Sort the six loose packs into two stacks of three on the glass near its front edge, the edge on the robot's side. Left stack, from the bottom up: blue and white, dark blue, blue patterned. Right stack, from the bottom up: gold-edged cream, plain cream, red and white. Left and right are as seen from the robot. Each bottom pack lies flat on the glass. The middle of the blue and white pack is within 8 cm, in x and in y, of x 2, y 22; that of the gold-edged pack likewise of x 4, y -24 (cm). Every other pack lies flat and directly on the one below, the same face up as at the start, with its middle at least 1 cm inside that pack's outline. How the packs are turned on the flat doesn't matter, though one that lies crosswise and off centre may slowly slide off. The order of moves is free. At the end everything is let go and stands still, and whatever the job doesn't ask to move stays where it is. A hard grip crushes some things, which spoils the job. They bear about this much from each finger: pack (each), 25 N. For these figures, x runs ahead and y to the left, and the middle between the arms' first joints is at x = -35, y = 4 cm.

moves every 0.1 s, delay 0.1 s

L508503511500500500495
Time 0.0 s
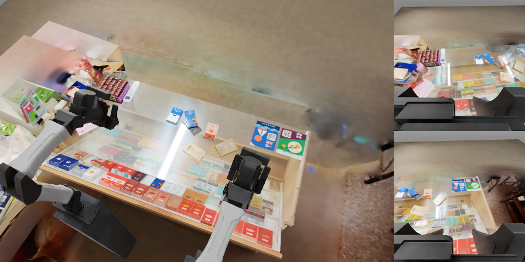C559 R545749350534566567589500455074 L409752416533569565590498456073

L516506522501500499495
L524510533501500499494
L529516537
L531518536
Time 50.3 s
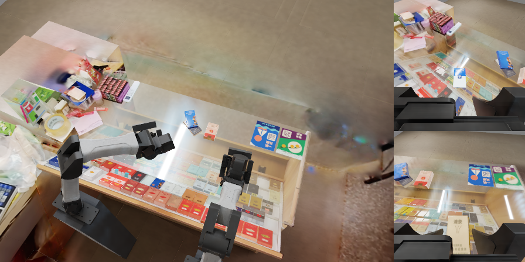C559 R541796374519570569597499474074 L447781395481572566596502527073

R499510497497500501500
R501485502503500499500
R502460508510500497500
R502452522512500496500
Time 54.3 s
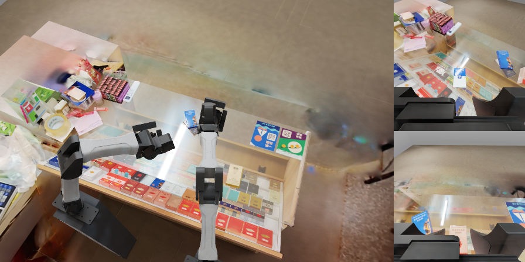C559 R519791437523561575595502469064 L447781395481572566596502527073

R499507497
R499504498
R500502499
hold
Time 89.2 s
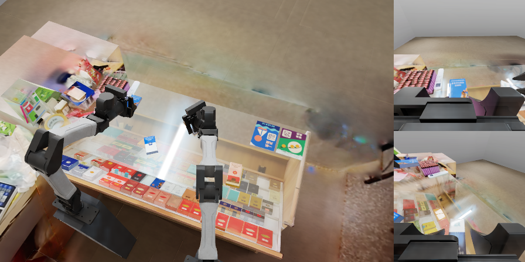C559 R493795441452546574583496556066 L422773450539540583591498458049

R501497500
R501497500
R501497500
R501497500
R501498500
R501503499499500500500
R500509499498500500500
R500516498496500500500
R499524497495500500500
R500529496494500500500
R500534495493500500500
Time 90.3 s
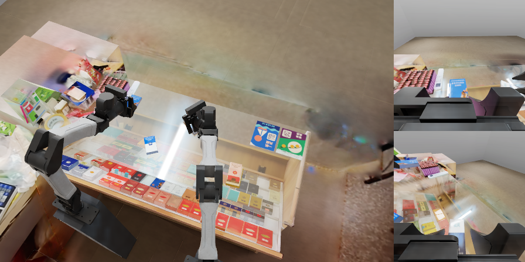C559 R493795441452546574583496556066 L422773450539540583591498458049

R500531495494500500500
R500525496495500500500
R500518496496500500500
R500516497496500500500
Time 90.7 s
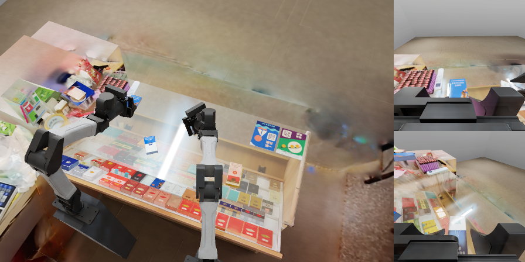C559 R493800441452548573583498556066 L422773450539540583591498458049

R500516497496500500495
R500516497496500500495
R500516497496500500490
R500514497497500500490
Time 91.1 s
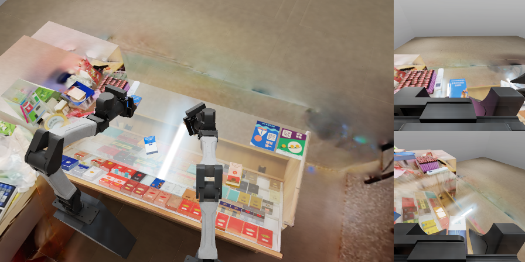C559 R493801441452549573583498556059 L422773450539540583591498458049

R500510497497500500490
R500506497498500500490
R500506497498500500495
R500505497498500500491
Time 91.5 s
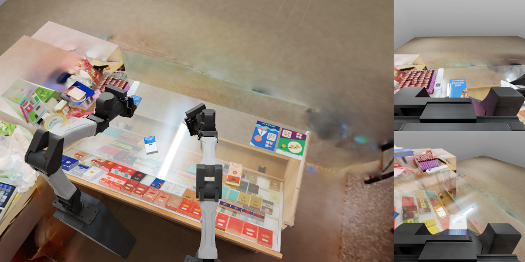C559 R493802441452549572583499556046 L422773450539540583591498458049

R500506497498500500492
R500505497498500500495
R500505497498500500495
R500483500502500500505
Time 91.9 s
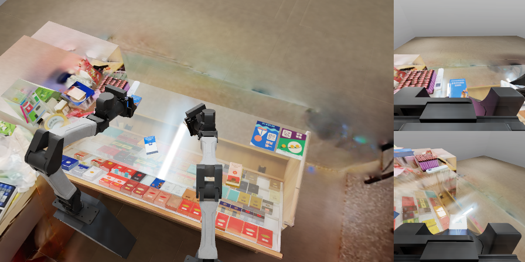C559 R493802441452549572583499556045 L422773450539540583591498458049

R501461503506500500500
R496440503510501500500
R492418504513501500500
R492420505514501500500
R492425508514500500500
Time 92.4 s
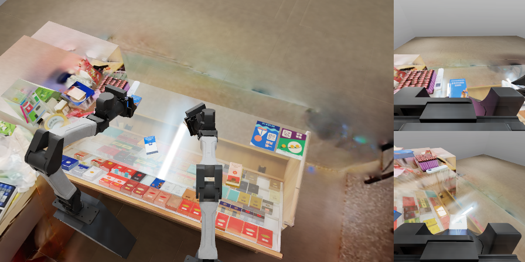C559 R492799440453550573583499555045 L422773450539540583591498458049

R481428505514502501500
R470432502513505502500
R460436498512507502500
R453435497513507503500
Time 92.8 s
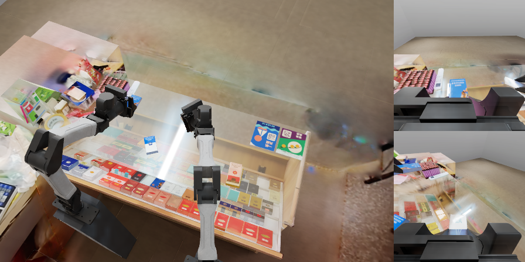C559 R486791438455549575585497552045 L422773450539540583591498458049

R454438497514508504500
R460443497513510504500
R466449496512512505500
R468451495512512505500
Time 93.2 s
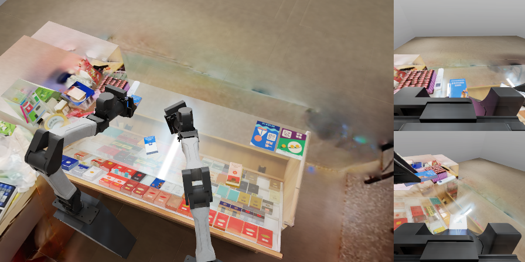C559 R471788435458548577587498549045 L422773450539540583591498458049

R469451491512512505500
R467449489512512506500
R467448488513512507500
R467447487513512507500
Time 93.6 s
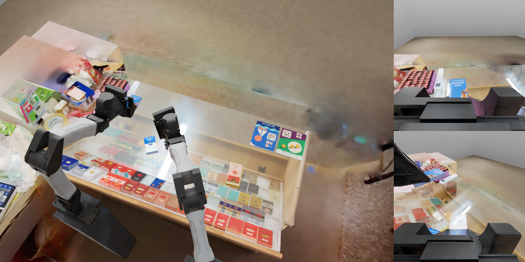C559 R460789428465550579591498541045 L422773450539540583591498458049

R470450485513512507500
R472454484512512508500
R476462484510512507500
R478468484509511507500
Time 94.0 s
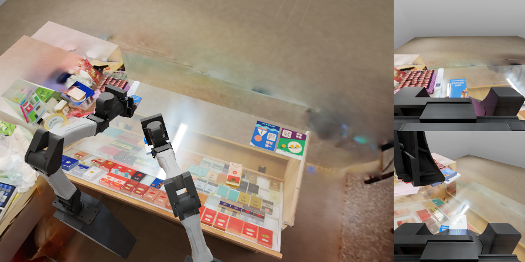C559 R449790420472550582594498533045 L422773450539540583591498458049

R487466493510509507500
R493471497509507506500
R496473503509506505500
R496475504509505505500
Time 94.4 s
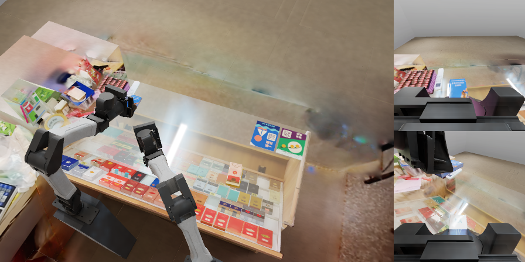C559 R444794414478552582596499527045 L422773450539540583591498458049

R496474505509503505500
R497479505507502504500
R496482505507501504500
R495484506506501504500
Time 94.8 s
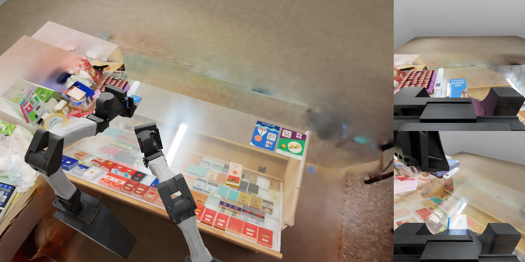C559 R445795414481552583597498524045 L422773450539540583591498458049

R495487505506500504500
R495490505505500503500
R495491505505500503500
R495493504505500503500
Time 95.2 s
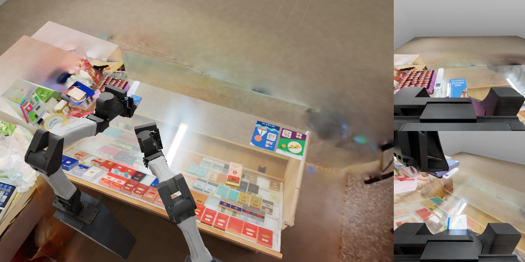C559 R445795414481552583597498523045 L422773450539540583591498458049

R495493504505500503500
R495491505505500503500
R495490505505500503500
R495490504505500503500
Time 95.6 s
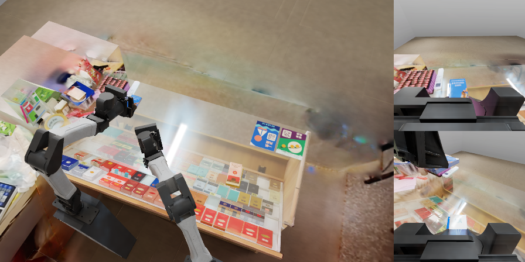C559 R445797414481552583597498523045 L422773450539540583591498458049

R495489504505500503500
R495489504505500503500
R496490503504500503500
R496491503503500502500
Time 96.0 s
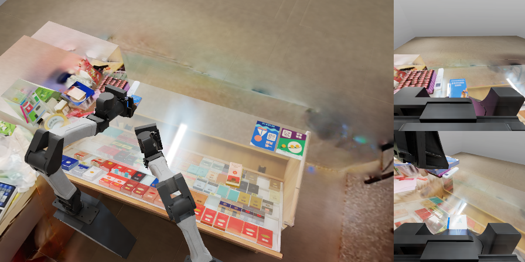C559 R445797414481551584597499523045 L422773450539540583591498458049

R498492502
R499492502
R500493502
R500494501
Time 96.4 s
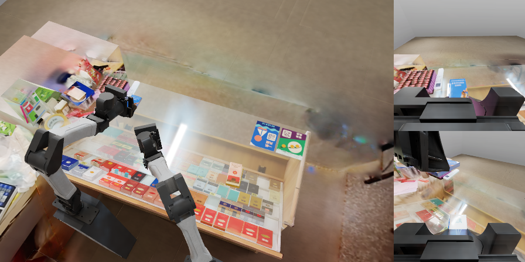C559 R444796415480549585597500523045 L422773450539540583591498458049

R500495501
R500495501
R500495501
R500495501
R500495501
R500495501
R500495501
R500495501
R500496501
R500495501
R500498500
R500500500
R500501500
R500502500
R500502500500500500521
R500502500500500500521
R500502500500500500516
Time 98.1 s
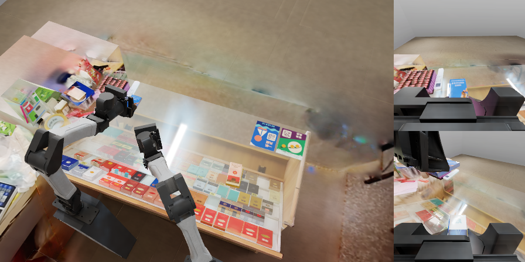C559 R444796415480549585597500523069 L422773450539540583591498458049

hold
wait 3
R499486501502500501500
R499471502505500502500
R498459503507500503500
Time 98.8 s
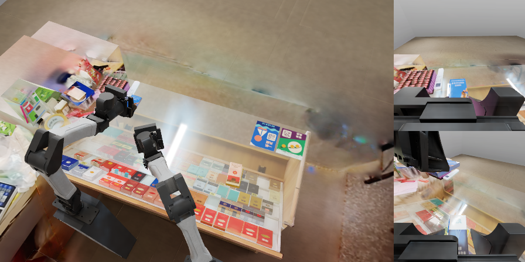C559 R444796415480549585597500523067 L422773450539540583591498458049

R505448504508500504500
R512445505508500504500
R515453504506499503500
R525469504502499501500
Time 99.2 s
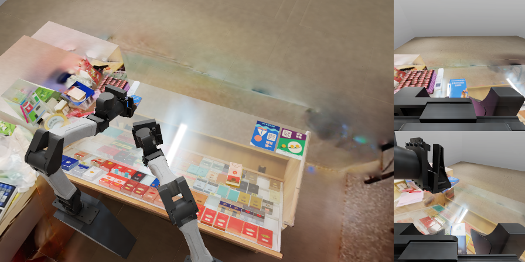C559 R444781416479541589597502522067 L422773450539540583591498458049

R536483504498499499500
R543494503494498497500
R545500500492497496500
R543501497492496496500
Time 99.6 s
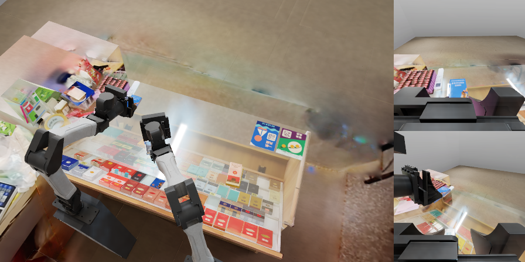C559 R457773419481540590598503519067 L422773450539540583591498458049

R539501495492495496500
R537500493492495496500 L512503499500495499500
R537501491492495496500 L524506497500489498500
R538502490492495496500 L534510494500484497500
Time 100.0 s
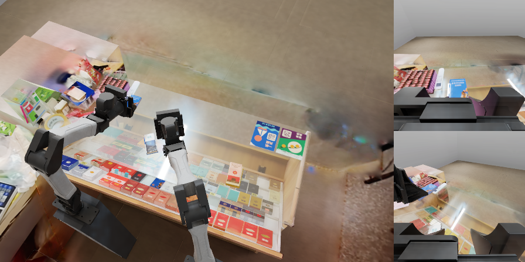C559 R469773420482545588598502519067 L423774450537541584592499460049

R539501489492495497500 L541508491501481495500
R539501488492495497500 L535502490503478494500
R539501486492495497500 L528497490504475493500
R538501484492495497500 L523496486505474493500
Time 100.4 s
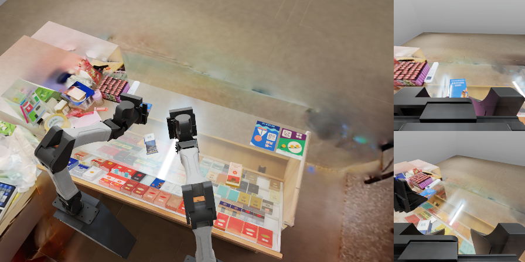C559 R483773418484551585598501518067 L436780444527543586596498471049

R537501483492495497500 L520499482504474493500
R532501483492495497500 L515503475503475494500
R528501483493495497500 L511507471502476495500
R516501487494495498500 L506508467502477496500
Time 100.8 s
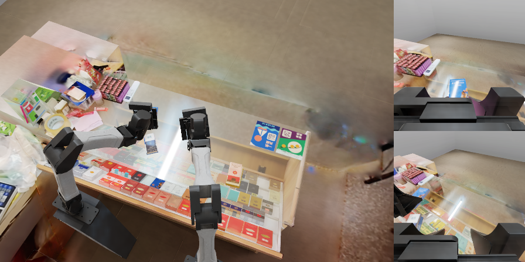C559 R497773415485557581598500518067 L446780435510539592599494492049

R505499490496494499500 L503507465502477496500
R498498493498495500500 L497507463502478497500
R497497495499495500500 L493507462502479497500
R497496496499496500500 L490506474502484498500
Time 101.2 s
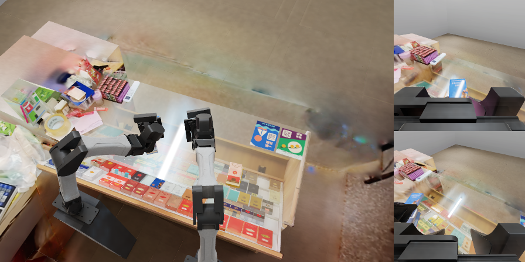C559 R500774414484559579598500519067 L450782423495538592599490509049

R498496496499496500500 L487508477502486500500
R498496497 L486508480502488500500
R499496498 L487508479502489501500
R499497499 L491505483502492500500
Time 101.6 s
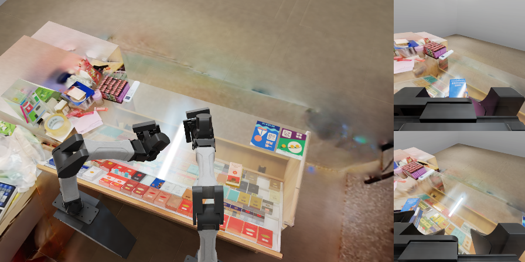C559 R499774413482560578597500522067 L447785417486538591598490519049

L495507489501494501500
L495508495501496502500
R501501501 L497509498501497503500
L497509498501498503500
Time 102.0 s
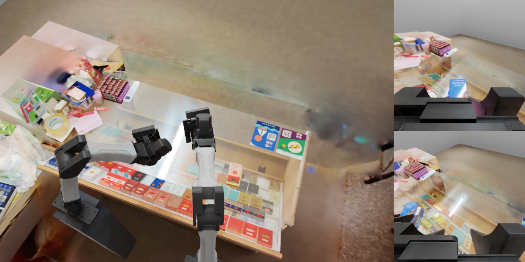C559 R499773412481560578597500523067 L445788413481538590597492523049

L498508498501498503500
R501502501 L500505498
R501503500 L500505498501499502500
R501503500 L501505499
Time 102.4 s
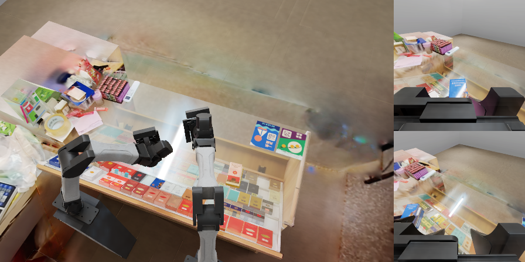C559 R499772412481559578597500523067 L444791413479539590597496525049

R501503500 L502503499501499501500
R501502500 L502501499
R501502500 L502500499
R501502500 L503498499
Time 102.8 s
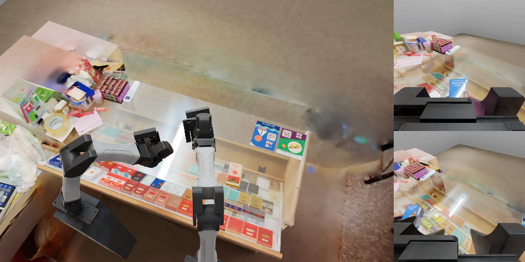C559 R499772412481559578597500523067 L443792413478539589597497525049

R501503500 L503498499
R501502500 L503497500
R501502500 L503498500
R501502500
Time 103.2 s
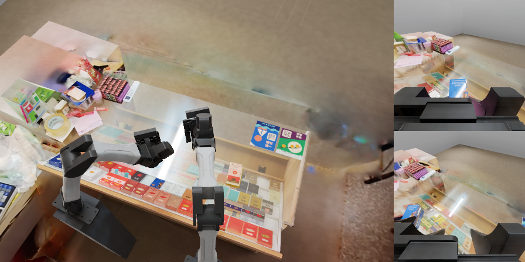C559 R499772412481559578597500523067 L444792413478539590597497525049

R500502500
R500502500
R500502500
R500502500
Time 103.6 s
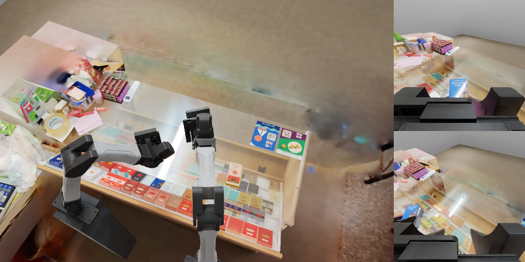C559 R499772412481559578597500523067 L444792413478538590597497526049

R500502500
R500502500
R500502500 L499504499500501501500
R500502500 L499507499499501502500
L499508499
L498508499
R500502500 L499506499499500501521
L499504499500500501521
R500502500 L499503500500500501515
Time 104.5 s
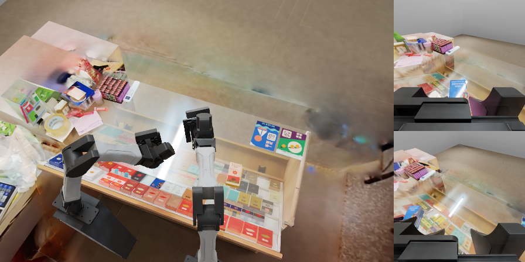C559 R499772413481559578597500523067 L444793413477538590597498526063

R500502500 L499502500
R500502500
R500502500
R500502500
R500502500 L502479500502501494500
R500502500 L504456500504501488500
R500502500 L506447493499501486500
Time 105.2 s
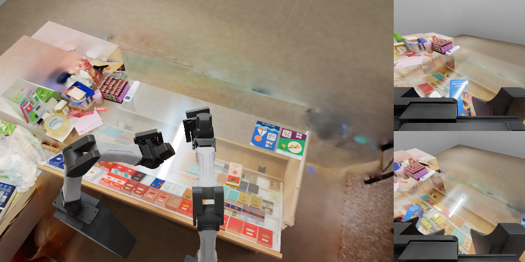C559 R499772413481559578597500523067 L444793413477537590597498526070

R500502500 L507444484493502487500
L508460474484502492500
L506477466478503497500
L500492461474503502500
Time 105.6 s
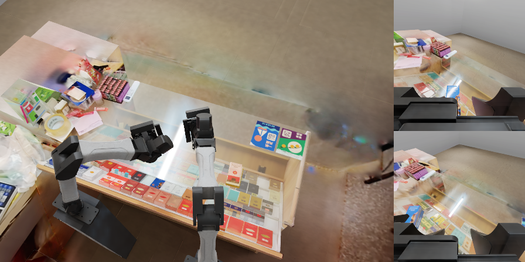C559 R499772413481559578597500523067 L449775410484544588596486525070

L494501461475502504500
L493505465477501505500
L493509470480501505500
L494509474483500505500
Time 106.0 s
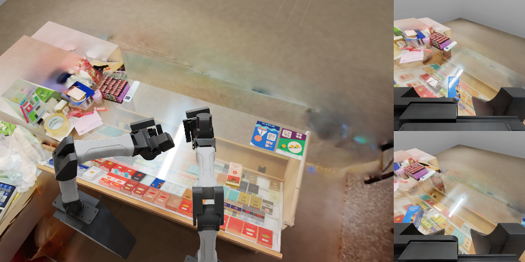C559 R499772413481559578597500523067 L450773401484559579597493525070

L496507478485500503500
L498503481487500502500
L499502482489500501500
L500501483490500501500
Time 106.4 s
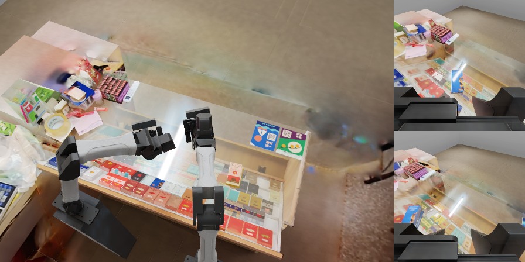C559 R499773413481559578597500523067 L449774397482566573597498525070

L500502483490500501500
L501502486491500500500
L500502490493500500500
L499502492495499500500
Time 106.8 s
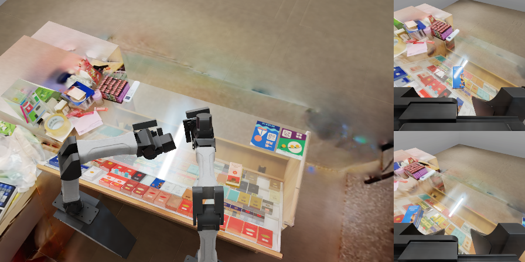C559 R499773413481559578597500523067 L449774394481570569597501525070

L500501494496499499500
L501501494496499499500
L502501495496500499500
L502501496
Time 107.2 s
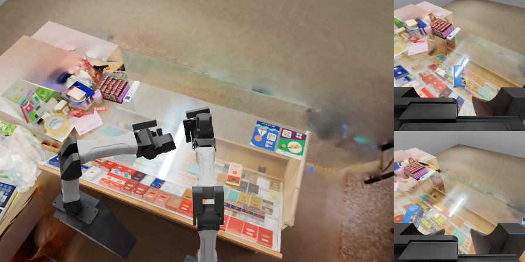C559 R499773413481559578597500523067 L449774393481572567597501526070

L501501497
hold
hold
hold
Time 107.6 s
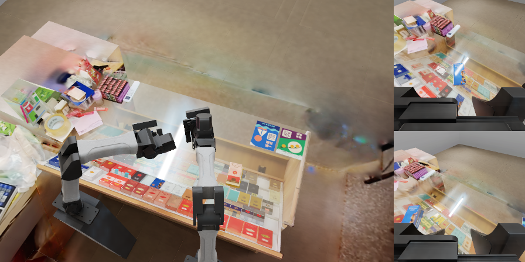C559 R499773413481559578597500523067 L449774392481573566597502526070

hold
hold
hold
hold
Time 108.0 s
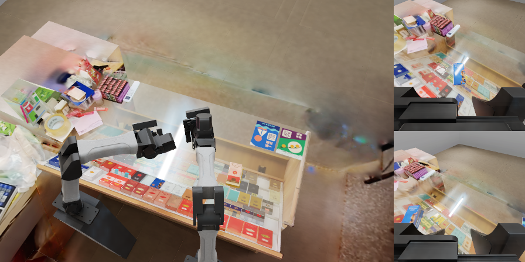C559 R499773413481559578597500523067 L449774392481573566597502526070

hold
hold
hold
hold
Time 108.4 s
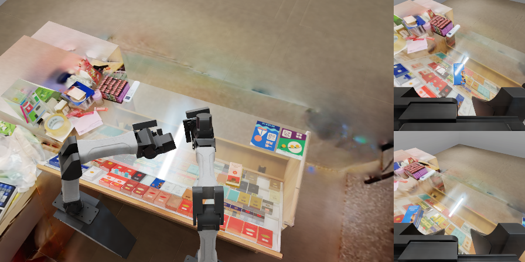C559 R499773413481559578597500523067 L449774392481573566597502526070

hold
hold
hold
hold
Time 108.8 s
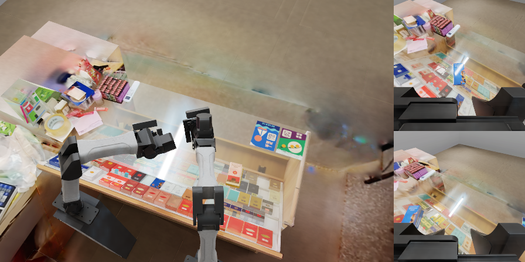C559 R499773413481559578597500523066 L449774392481573566597502526070

done
